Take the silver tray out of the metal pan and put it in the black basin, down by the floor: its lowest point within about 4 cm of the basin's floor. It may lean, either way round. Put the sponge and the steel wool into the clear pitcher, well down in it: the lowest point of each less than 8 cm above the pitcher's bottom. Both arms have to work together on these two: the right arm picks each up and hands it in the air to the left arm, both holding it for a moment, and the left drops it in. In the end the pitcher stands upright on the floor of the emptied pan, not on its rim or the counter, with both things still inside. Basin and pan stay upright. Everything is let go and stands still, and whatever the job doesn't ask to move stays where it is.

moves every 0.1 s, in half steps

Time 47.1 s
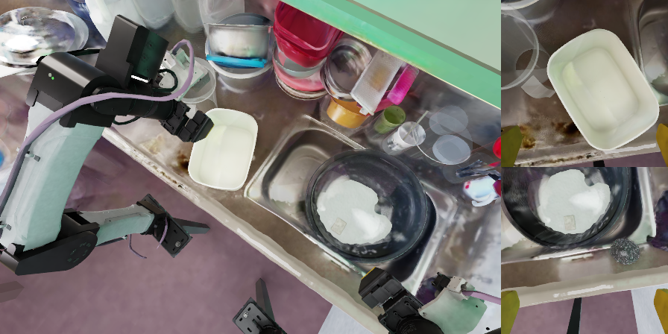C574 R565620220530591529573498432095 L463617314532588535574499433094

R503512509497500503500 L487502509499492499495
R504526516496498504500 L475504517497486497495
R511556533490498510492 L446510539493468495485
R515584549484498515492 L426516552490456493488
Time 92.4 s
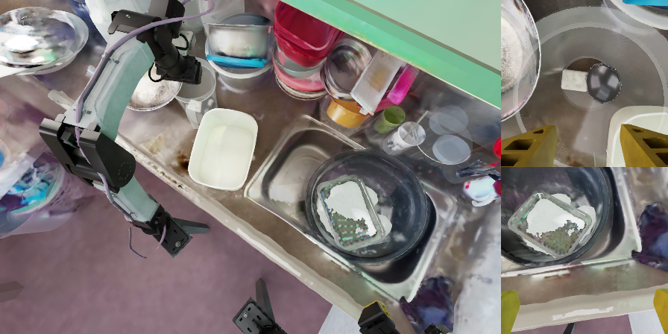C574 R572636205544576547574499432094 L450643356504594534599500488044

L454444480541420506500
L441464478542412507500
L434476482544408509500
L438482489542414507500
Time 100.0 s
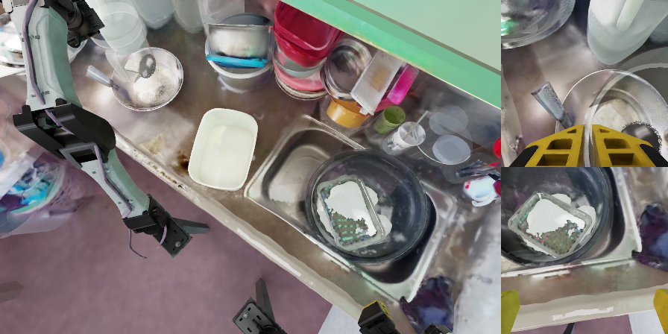C574 R572636205544576547574499432094 L385627382466578553582498557005

L503492494
L502494493
L502494493
L500496494
L500498497
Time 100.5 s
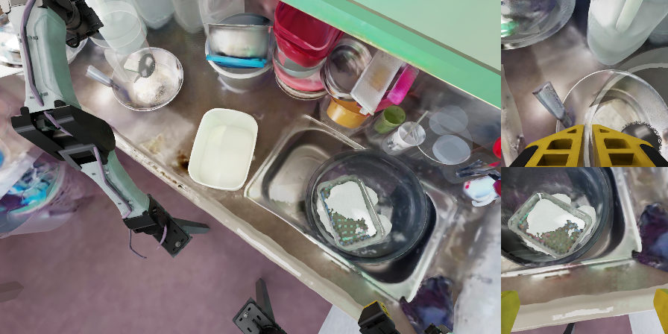C574 R572636205544576547574499432094 L385626381466578553583497556005

hold
L500506500
L501506501
L500504500
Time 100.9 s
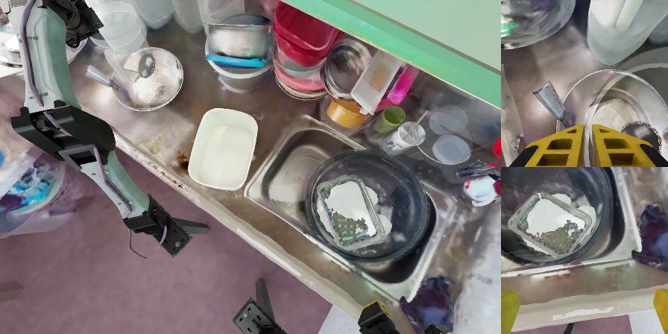C574 R572636205544576547574499432094 L385626381466578553583497556005

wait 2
L500520500
L500540500
L499574496
L497590500
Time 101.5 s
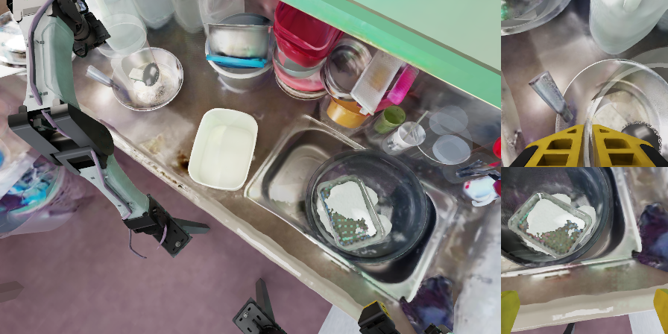C574 R572636205544576547574499432094 L386637379467581549583499556005

L495578507507500502495
L494558517513500502495
L491528522517498503495
L492516521517498503495
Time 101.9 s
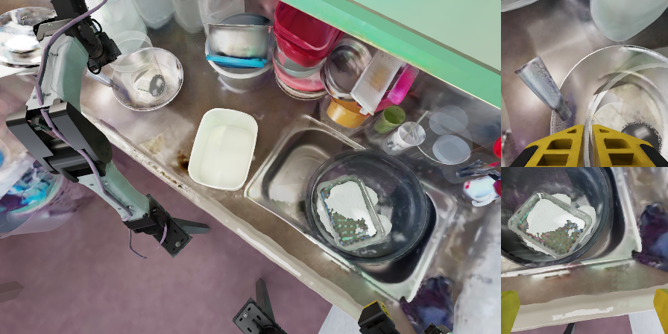C574 R572636205544576547574499432094 L386647378467580551583499556005

L492524518508498503495
L492522512
L494520508
L496520504
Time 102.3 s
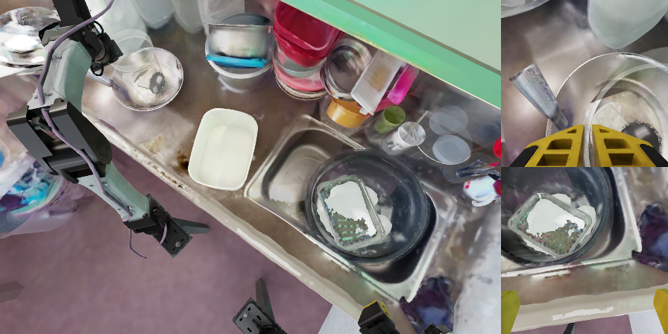C574 R572636205544576547574499432094 L385648380466577554583497556005

L496518501
L497518500
L497518500497498500530
L497518500497498500530
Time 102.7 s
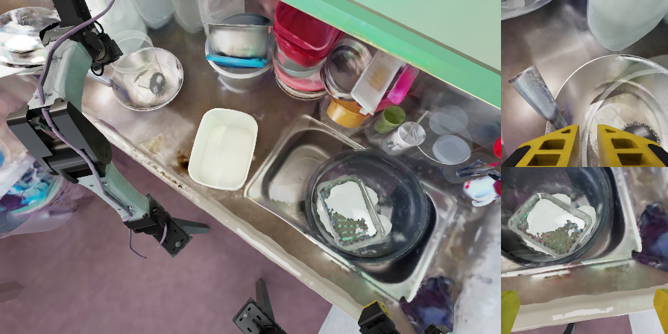C574 R572636205544576547574499432094 L385648380466576555583497556022

L496518498496498498522
L497520494493498498500
L500506489493498498500
L503492483493498498500
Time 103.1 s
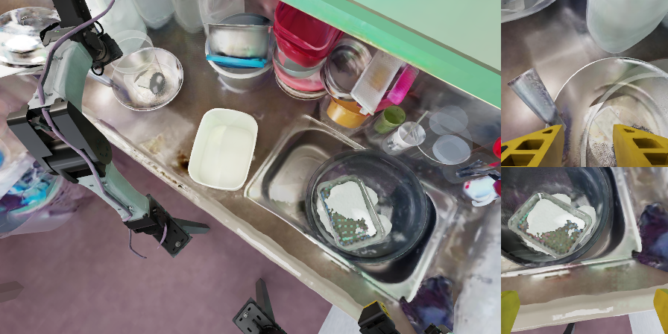C574 R572636205544576547574499432094 L385648381466576555583496556034

L511458474493498498500
L517422465
L524378453
L529352440
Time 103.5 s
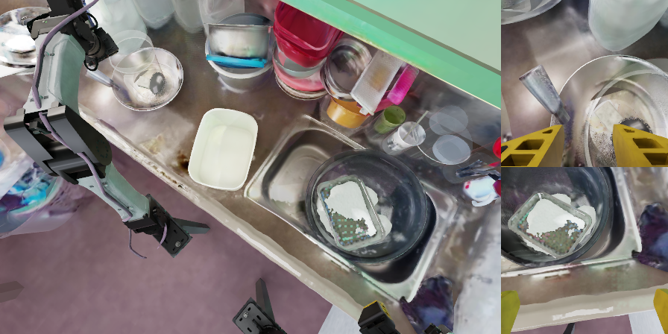C574 R572636205544576547574499432094 L387639378466577554582496556034

L535360435
L532382435
L523428440489498500500
L516462447486498499500
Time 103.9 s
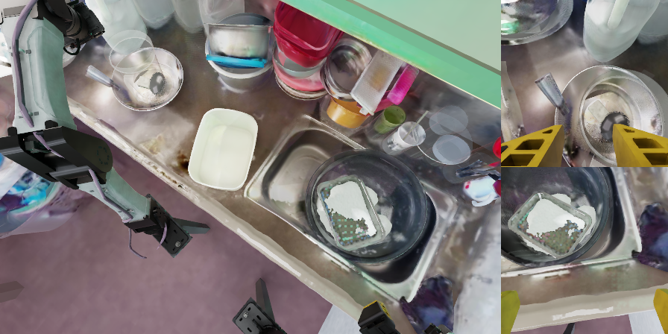C574 R572636205544576547574499432094 L391619372466575557583494556034

L510488458486498499500
L507496469489498500500
L505494479493498501500
L502488485
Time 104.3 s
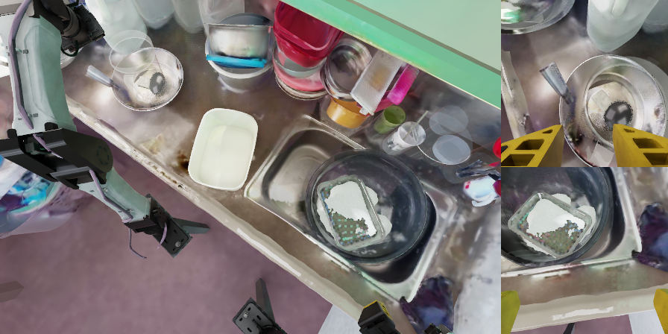C574 R572636205544576547574499432094 L392619369467578554583496556034

L502486487
L500486489
L502490490
L502496493
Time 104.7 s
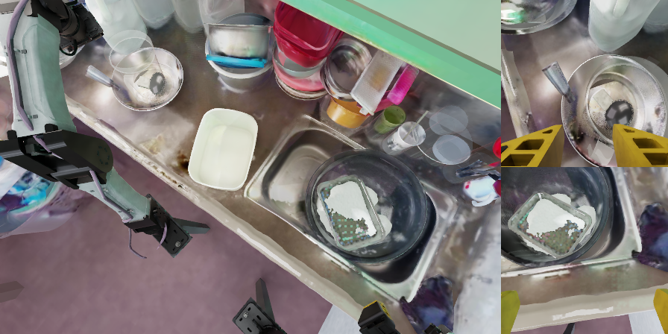C574 R572636205544576547574499432094 L392618368466578553582497557034

L502498496
L500496497
L499496499
L500496500
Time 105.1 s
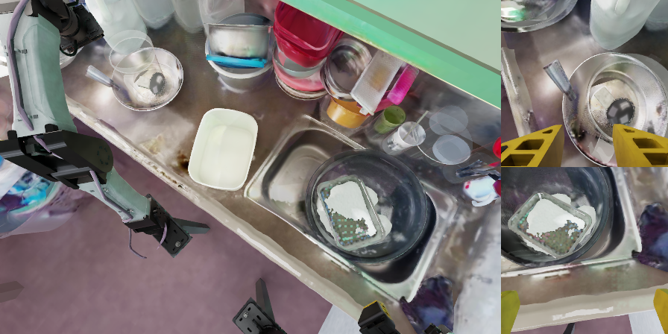C574 R572636205544576547574499432094 L392618368466578552582498557034

L500496500
L500496500
L500496500
L500496500
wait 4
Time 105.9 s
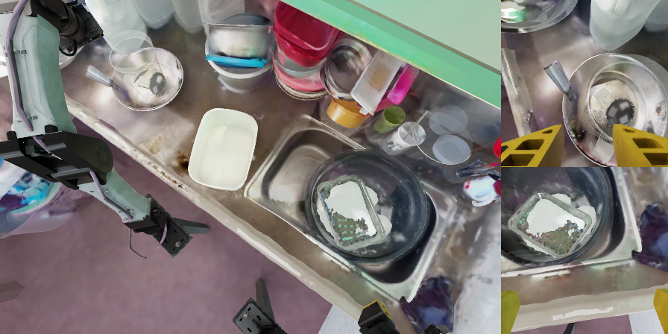C574 R572636205544576547574499432094 L392618368466578553582498557034

hold
hold
hold
hold
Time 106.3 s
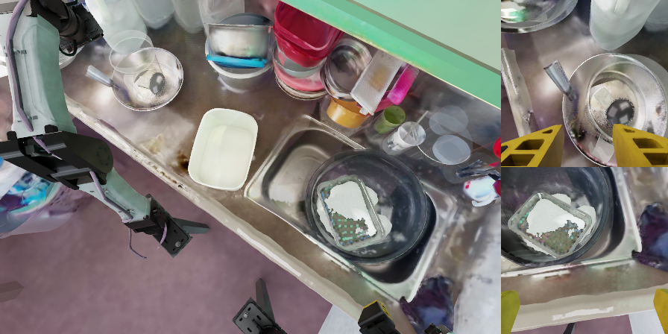C574 R572636205544576547574499432094 L392618368466578553582498557034

hold
hold
hold
hold
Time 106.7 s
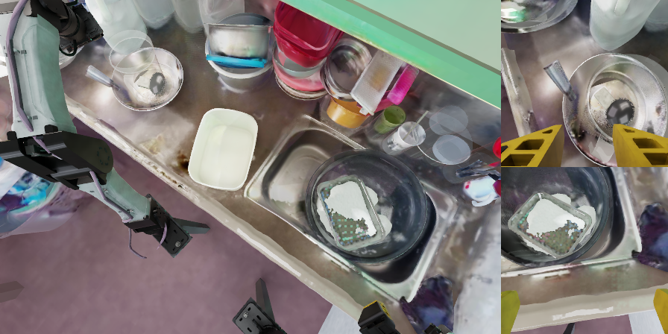C574 R572636205544576547574499432094 L392618368466578553582498557034

hold
hold
hold
hold
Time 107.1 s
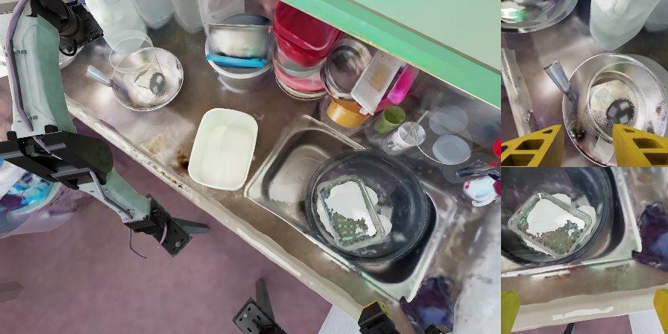C574 R572636205544576547574499432094 L392618368466578553582498557034

done
